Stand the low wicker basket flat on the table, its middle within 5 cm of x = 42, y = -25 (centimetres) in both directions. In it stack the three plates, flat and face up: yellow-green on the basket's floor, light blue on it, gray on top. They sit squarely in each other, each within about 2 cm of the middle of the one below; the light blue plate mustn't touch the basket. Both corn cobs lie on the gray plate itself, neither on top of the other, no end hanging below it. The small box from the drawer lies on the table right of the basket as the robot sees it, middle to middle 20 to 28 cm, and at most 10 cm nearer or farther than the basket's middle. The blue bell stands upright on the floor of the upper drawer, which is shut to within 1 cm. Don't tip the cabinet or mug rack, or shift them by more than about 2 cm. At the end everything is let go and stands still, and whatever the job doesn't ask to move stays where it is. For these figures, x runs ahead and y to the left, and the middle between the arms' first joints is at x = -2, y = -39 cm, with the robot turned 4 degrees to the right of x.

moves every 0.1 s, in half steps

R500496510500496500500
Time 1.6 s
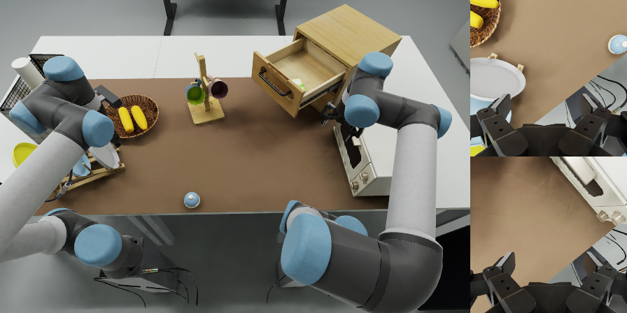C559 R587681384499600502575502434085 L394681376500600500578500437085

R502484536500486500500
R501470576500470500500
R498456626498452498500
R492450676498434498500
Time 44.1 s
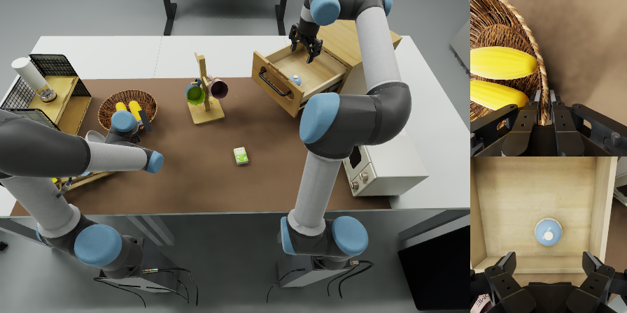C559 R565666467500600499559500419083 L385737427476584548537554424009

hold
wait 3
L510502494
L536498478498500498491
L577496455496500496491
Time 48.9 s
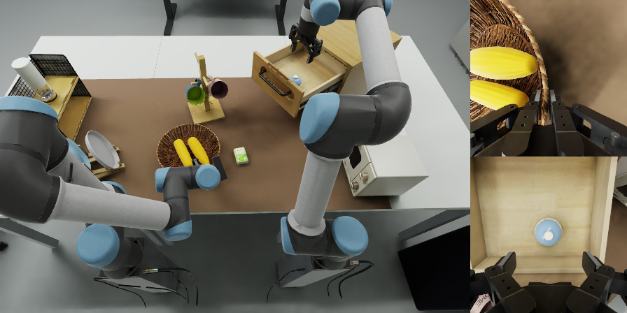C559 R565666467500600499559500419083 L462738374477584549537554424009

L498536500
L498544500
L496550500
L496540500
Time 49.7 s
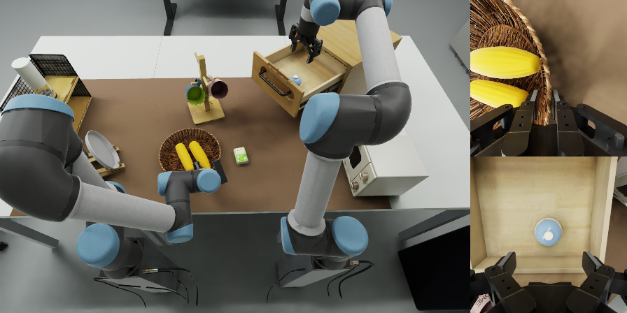C559 R565666467500600499559500419083 L462745374477584549537554424021

L496506500500500502509
L496504500
L496502500
hold
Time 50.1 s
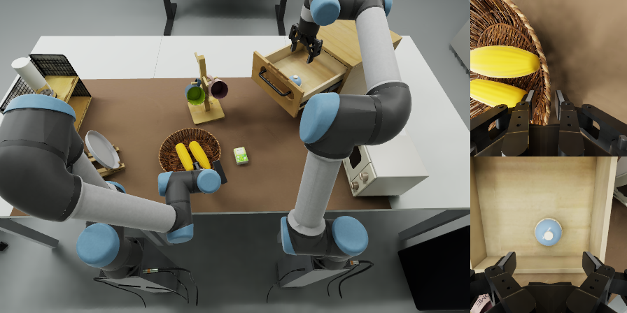C559 R565666467500600499559500419083 L462746374476584549536554424026

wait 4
L504490494
L506478488
L510470482
L514462478
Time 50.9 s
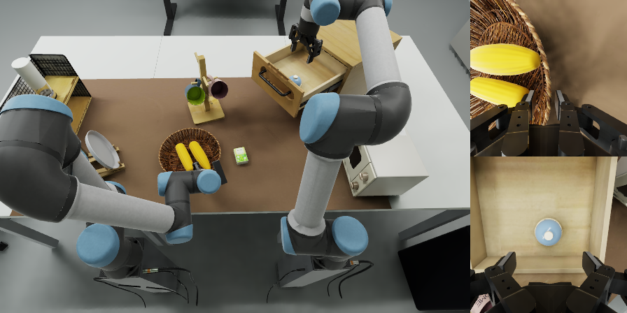C559 R565666467500600499559500419083 L461744373475584549536555424026

L516458476
L514454480
L512452484
L510450490
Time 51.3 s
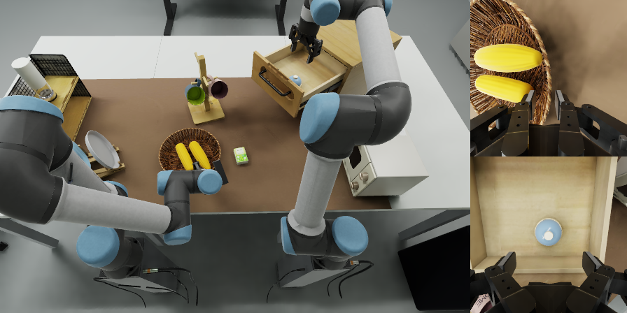C559 R565666467500600499559500419083 L462739371475584549536555424026

L510448492
L508448494
L508460494
L506472496
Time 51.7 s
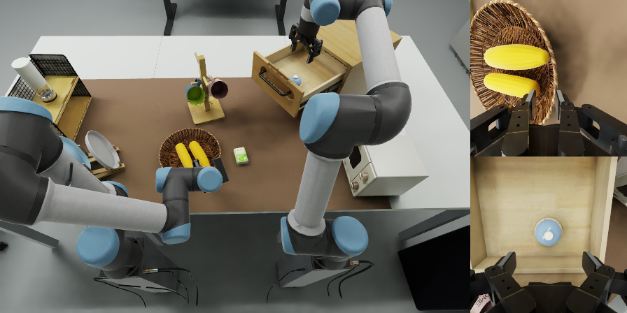C559 R565666467500600499559500419083 L463734370475584549536555424026

L506482496
L506490498
L506492498
L506494498
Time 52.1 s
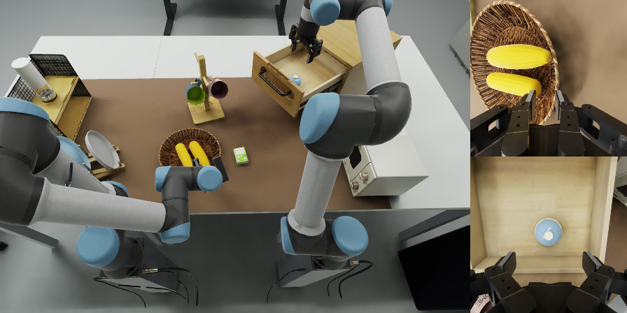C559 R565666467500600499559500419083 L463733370475584549536555424026

L506496498
L504498498
L504500500
hold
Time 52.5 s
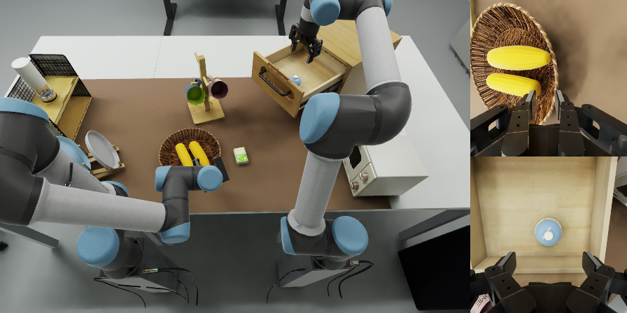C559 R565666467500600499559500419083 L464732370476584549536554424026

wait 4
L494500506500498500500
L482494518500492500500
L461486539500484500500
L437476563502474502500
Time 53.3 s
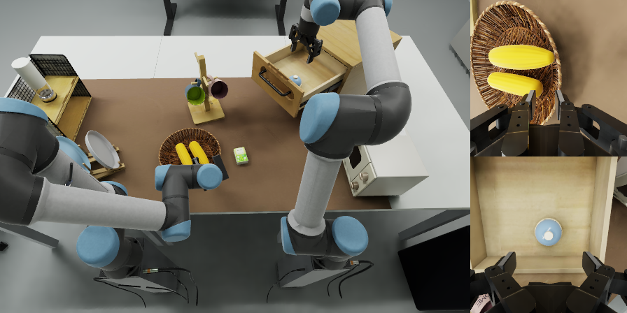C559 R565666467500600499559500419083 L462732372475584548539554425026

L407464587502462502500
L375452606504452504500
L340442622506440504500
L304432629506432504500
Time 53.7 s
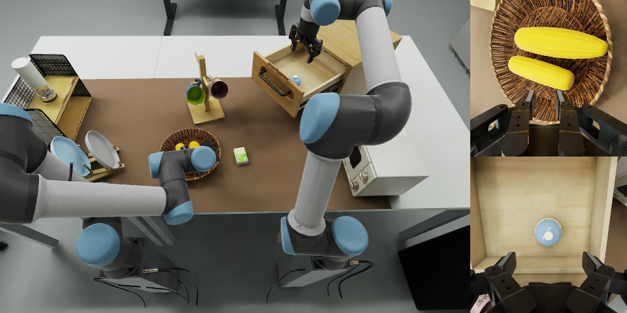C559 R565666467500600499559500419083 L449727384465583543551556434026

L270422627506424506500
L313436596504440504500
L289430585504436506500
L263424573504430506500
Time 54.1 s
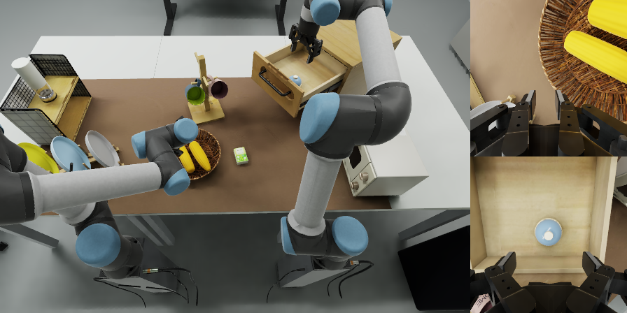C559 R565666467500600499559500419083 L425719397453582533566558452026

L307438553504444504500
L271430541504436506500
L244422523504430506500
L290436511504444506500
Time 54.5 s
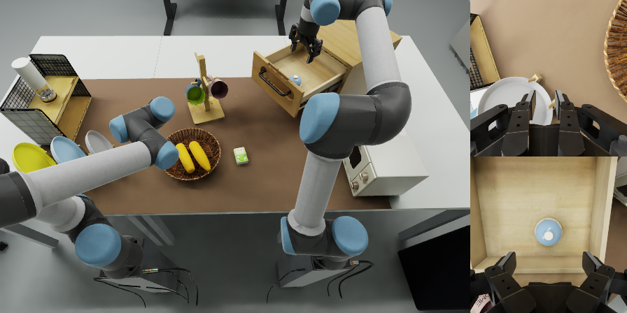C559 R565666467500600499559500419083 L398711403444580520575560471026

L260426493504436506500
L242418471502432508500
L290434469502444506500
L271426447502438506500
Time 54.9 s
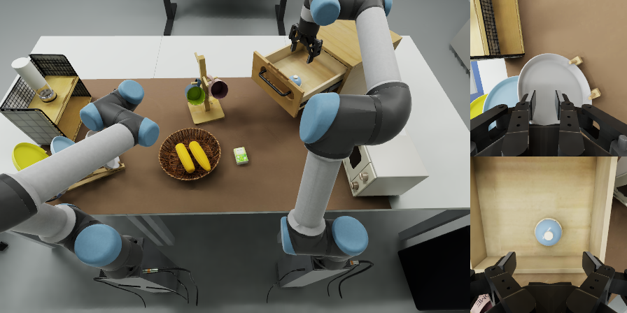C559 R565666467500600499559500419083 L370703402438578506578562492026

L263422425502436508500
L313436434500448506500
L303432413500444506500
L305430395500444506500
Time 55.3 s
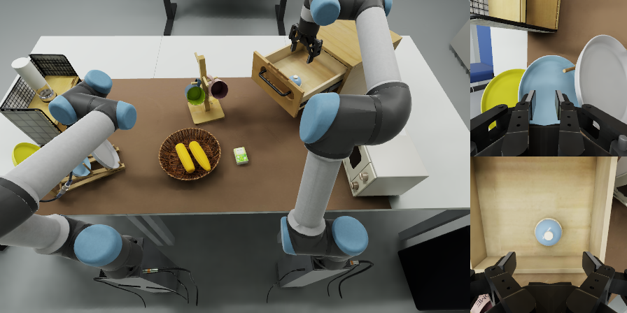C559 R565666467500600499559500419083 L345695394436577491576564510026

L306428379500442506500
L314428372500444506500
L338434374500448506500
L369444388500458504500
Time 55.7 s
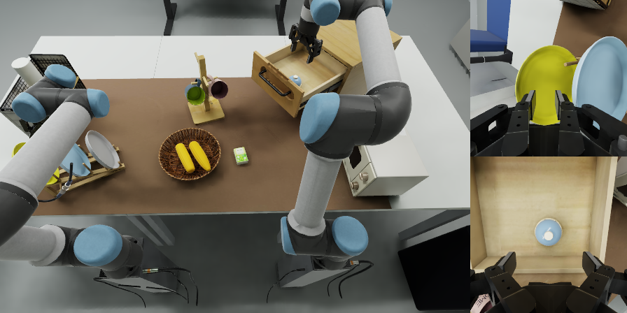C559 R565666467500600499559500419083 L323687380439575476570566527026

L407458415500468504500
L441472441500480502500
L466482466500488502500
L482490480500494502500
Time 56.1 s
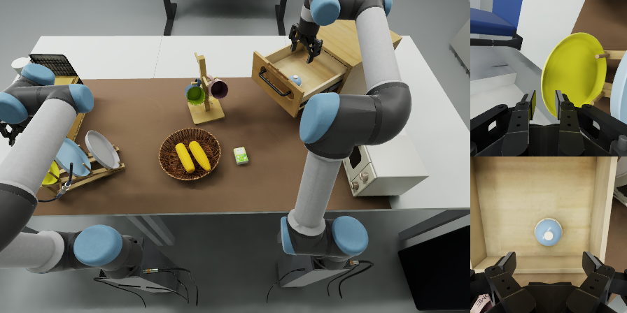C559 R565666467500600499559500419083 L315683372441575470567567534026

L490492488
L494494492
L496496494
L498496496
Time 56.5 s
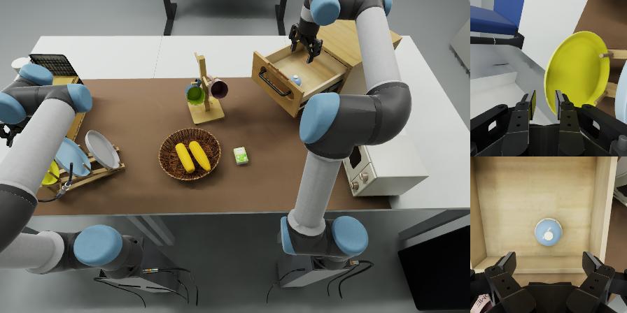C559 R565666467500600499559500419083 L314683371441574469566567534026

hold
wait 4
R478506492502500494500
R420522473508498480500
R349540442518498464500
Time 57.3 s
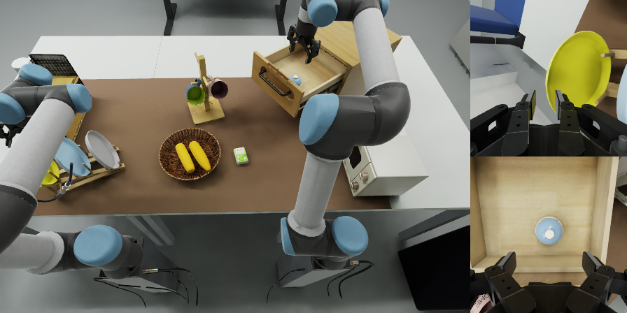C559 R562667466503600500559499419083 L314683371440574469566567534026

R289552407531500452500
R319544418529500458500
R317540404535500460500
R353530412530500470500
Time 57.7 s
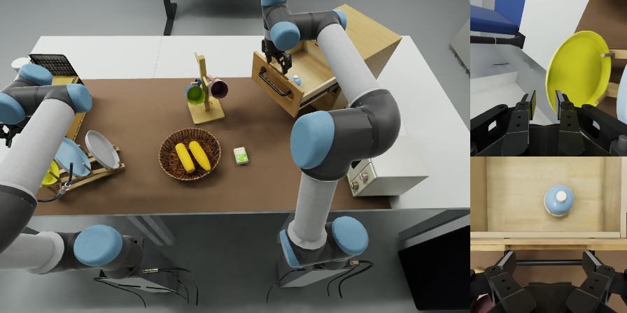C559 R539673456521597512559497419083 L314683371440574469566567534026

R395520433524500478500
R433512455516500488500
R464506474508500494500
R484502486
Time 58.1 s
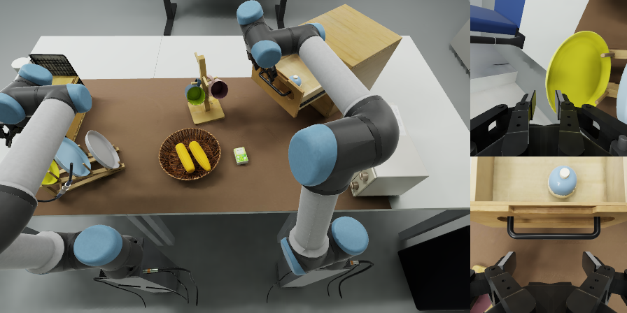C559 R529675450527594519559500419083 L314683371440574469566567534026

R494500492
R498498494
hold
hold
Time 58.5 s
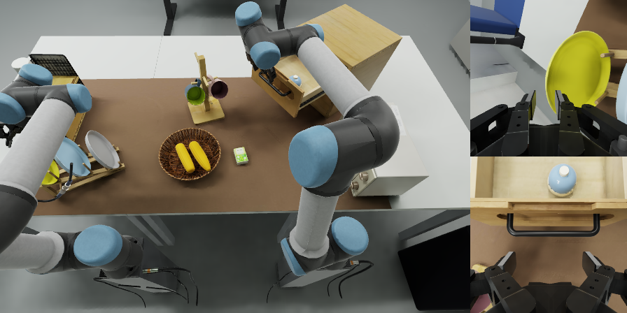C559 R528675449527594520559500419083 L314683371441574469566567534026

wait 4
R502514502
R504524504
R506536506
R508544506
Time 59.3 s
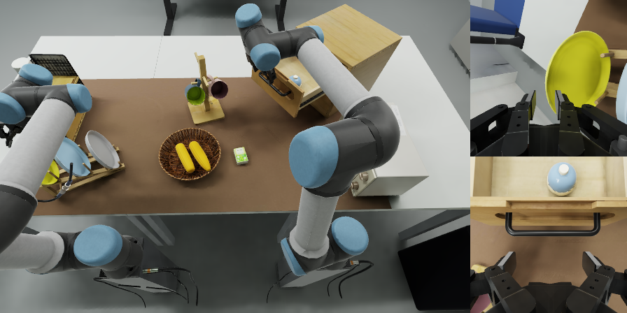C559 R528676449527594520559500419083 L314683371441574469566567534026

R508550508
R508554508
R508552508
R508554508
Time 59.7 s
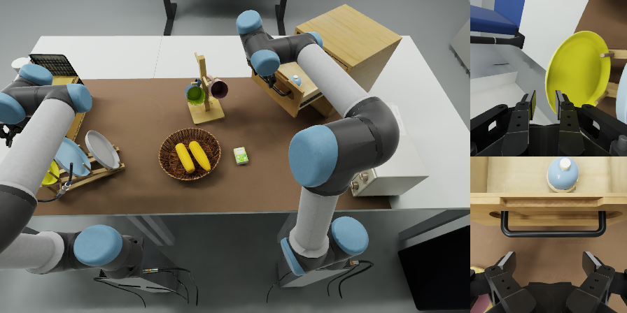C559 R529681450527594520559500419083 L314683371441574469566567534026

R508554508
R508556508
R508556508
R510558508
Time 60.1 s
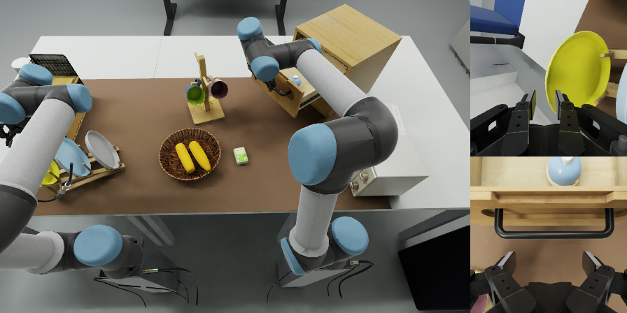C559 R530687450527594520559500419083 L314683371441574469566567534026

R510558508
R510554508
R518542514
R524532520
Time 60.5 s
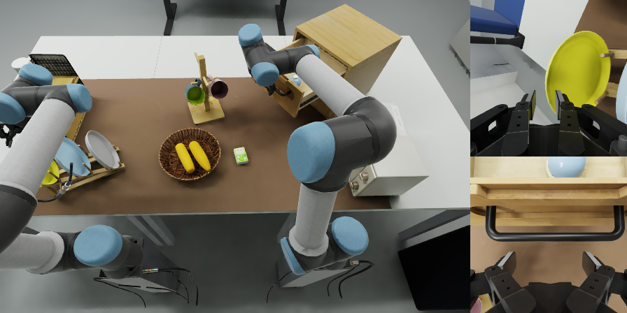C559 R531692451527594520559500419083 L314683371441574469566567534026

R532522526
R538516528
R540512531
R542510533
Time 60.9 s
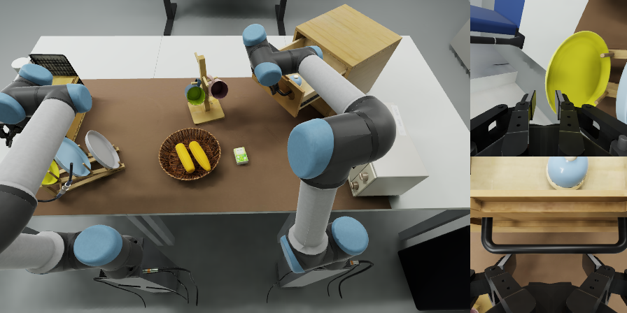C559 R535694454527594520559500419083 L314683371441574469566567534026

R544508533
R536506528
R536504530
R538504530
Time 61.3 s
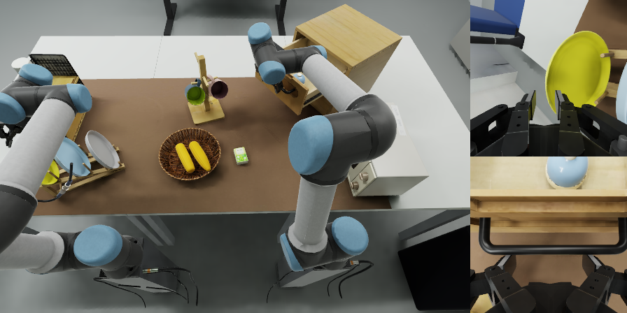C559 R539694456527594520559500419083 L314683371441574469566567534026

R540502533
R542502535
R542502537
R544502537
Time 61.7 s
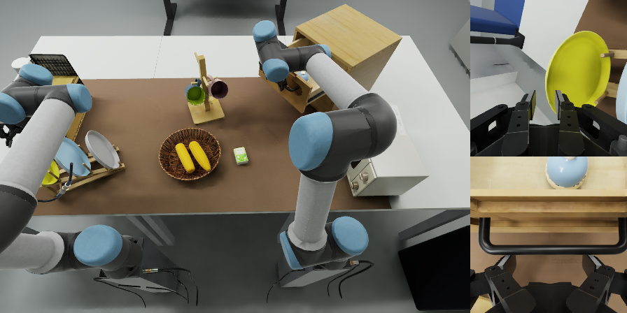C559 R544694460527594520559500419083 L314683371441574469566567534026

R544502537
R538502532
R536502532
R538502532
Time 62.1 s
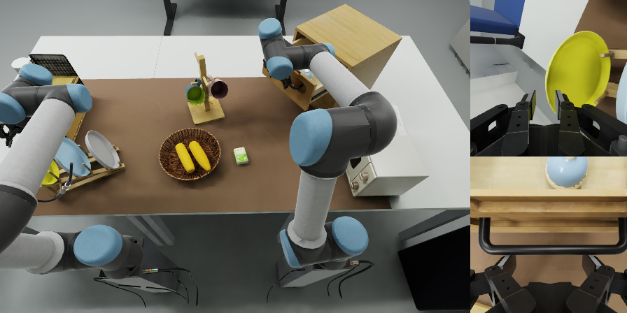C559 R548694463527594520559500419083 L314683371441574469566567534026

R540502533
R542502535
R542502535
R544502537
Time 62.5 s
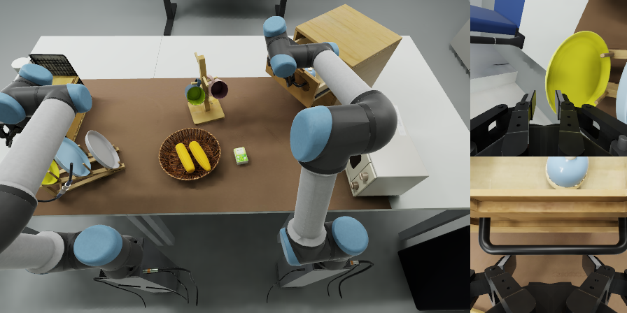C559 R552694466527594520559500419083 L314683371441574469566567534026

R544502537
R538502532
R538502532
R538502532
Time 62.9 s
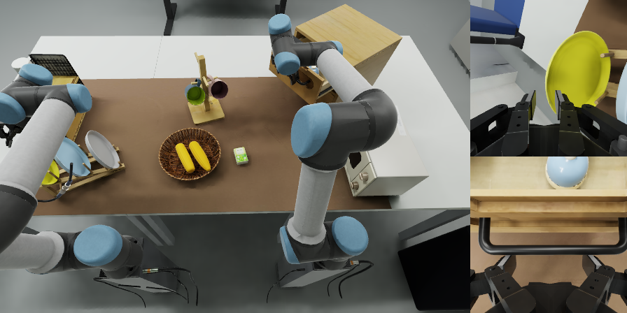C559 R557694469527594519559500419083 L314683371441574469566567534026

R540502533
R542502535
R544502535
R544502537
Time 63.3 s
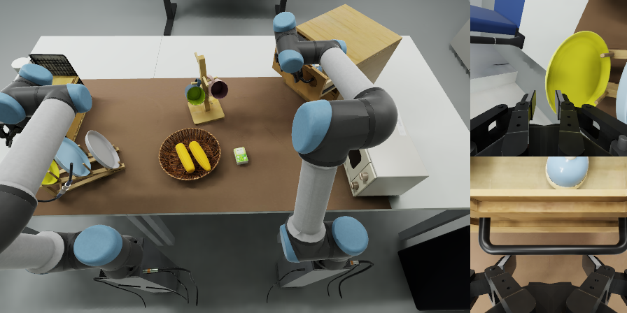C559 R561694473527594520559500419083 L314683371441574469566567534026

R544502537
R538502530
R538502530
R538504532
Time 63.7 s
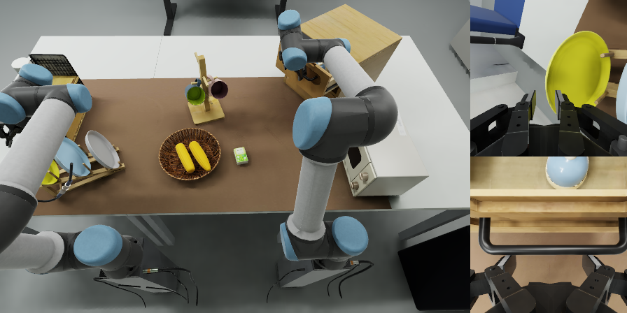C559 R565694475527594520559500419083 L314683371441574469566567534026

R540504533
R544504535
R544502535
R544502537
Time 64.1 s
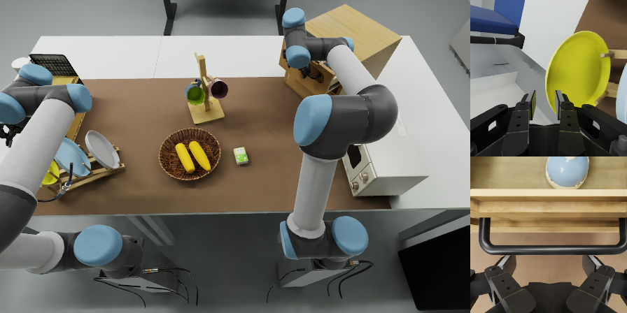C559 R570694479527594520559500419083 L314683371441574469566567534026

R544502535
R538504530
R536504528
R534504526
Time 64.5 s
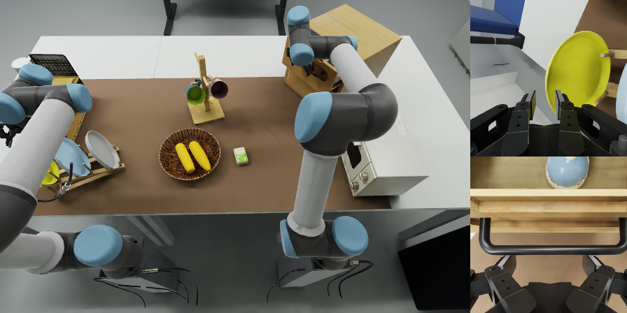C559 R574694482527594520559500419083 L314683371441574469566567534026

R532504524
R530504524
R528504522
R526504520
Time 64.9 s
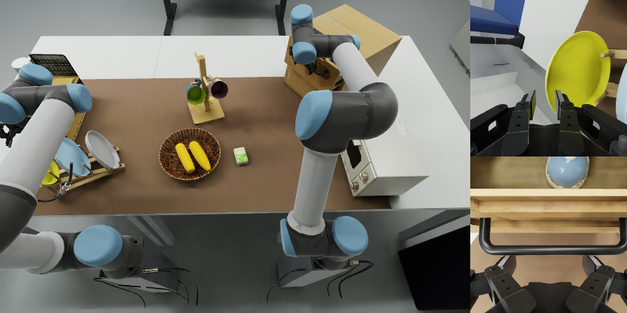C559 R577694484527594520559500419083 L314683371441574469566567534026

R524504520
R522504518
R520504516
R520504516
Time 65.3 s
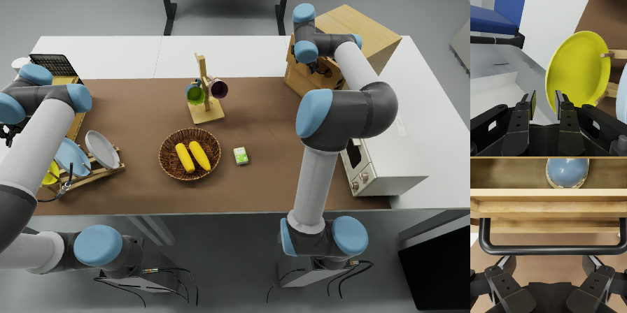C559 R579694486527594520559500419083 L314683371441574469566567534026

R518504514
R516504514
R516504512
R514504512
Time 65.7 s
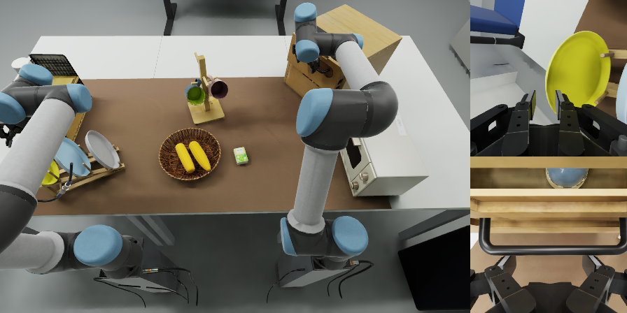C559 R581694487527594520559500419083 L314683371441574469566567534026

R514504510
R512504510
R512504510
R512504510
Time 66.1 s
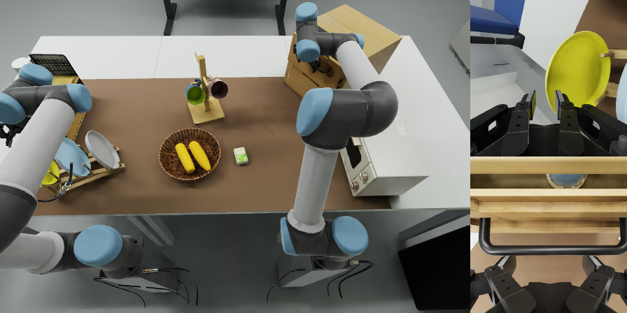C559 R582694488527594520559500419083 L314683371441574469566567534026

R512504510
R512504510
R512504510
R512504510
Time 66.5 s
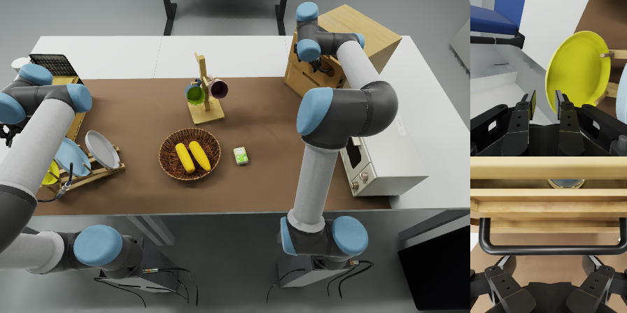C559 R582694488527594520559500419083 L314683371441574469566567534026

R512504510
R512504510
R510504510
R510504508
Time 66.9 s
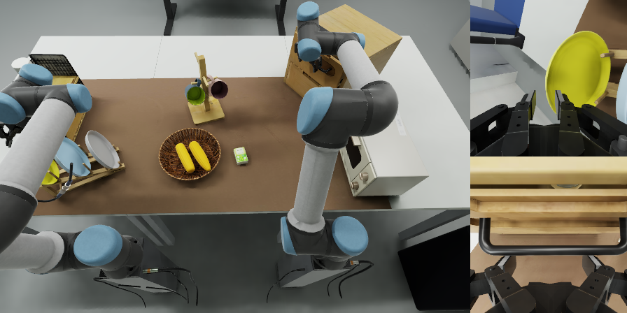C559 R583694489527594520559500419083 L314683371441574469566567534026

R508504506
R506504506
R506504506
R506504506
R506504506
R506504506
R506502506
R506502506
R506502506
R506502506
R506502506
R464510490498490500500
R359534442492462502500
R228566362482426504500
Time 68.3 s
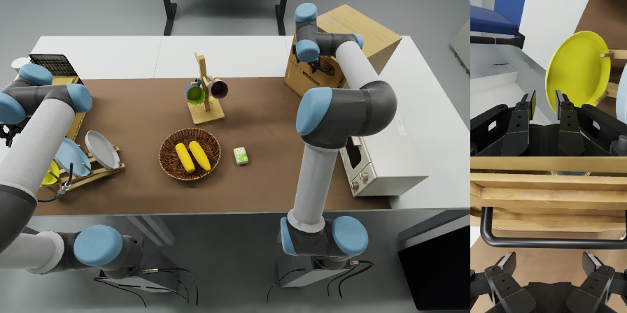C559 R578696487526595520563499422083 L314683371441574469566567534026

R244560367482430504500
R297546389486444504500
R246562323480424506500
R306548357486440504500
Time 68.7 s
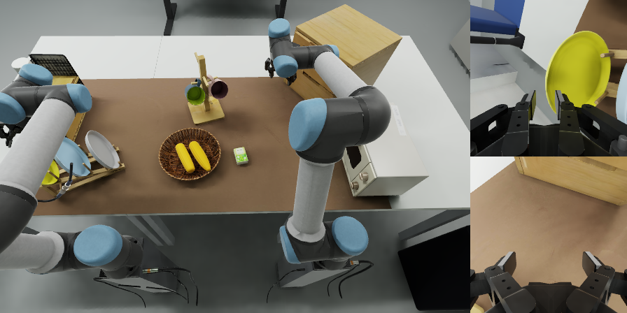C559 R548703471519596519582495443083 L314683371441574469566567534026

R243570275478414506500
R300556315484432504500
R354542356488448502500
R346548324486440504500
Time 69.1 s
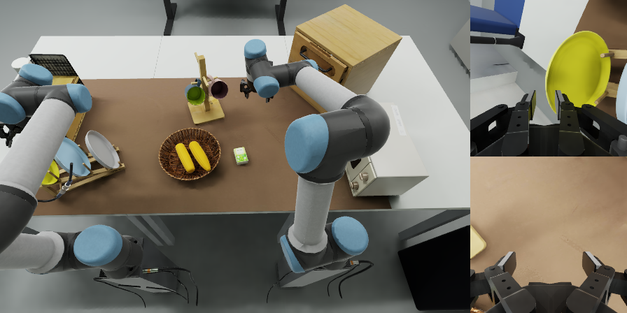C559 R524710450512598516595494469083 L314683371441574469566567534026

R366544330488444502500
R394536361490454502500
R427524401492468502500
R461514441496482502500
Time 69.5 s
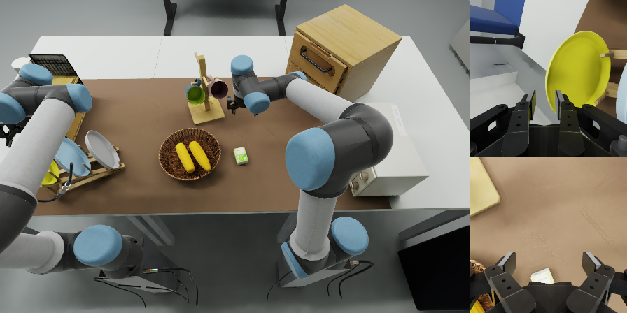C559 R511715433508599513599493488083 L314683371441574469566567534026

R480506470498490500500
R490502484
R494500492
R496500496
